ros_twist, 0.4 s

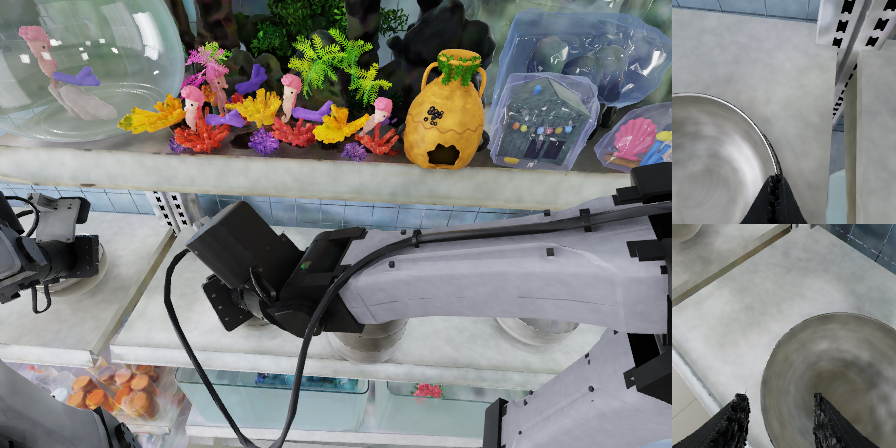R 226 121 155, 60 48 -64, 63 -78 0, 34. L 352 407 90, 76 5 -65, 5 -100 -2, 2. Camera -83 -4 555, 73 -5 -68, -5 -100 2

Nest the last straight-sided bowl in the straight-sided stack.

right_twist: {linear: {x: 0.004, y: -0.116, z: 0.006}, angular: {x: 0.07, y: -0.12, z: -0.12}}
right_gripper: {position: 0.034}
left_twist: {linear: {x: -0.009, y: -0.011, z: -0.004}, angular: {x: 0.00, y: 0.00, z: -0.21}}
left_gripper: {position: 0.000}
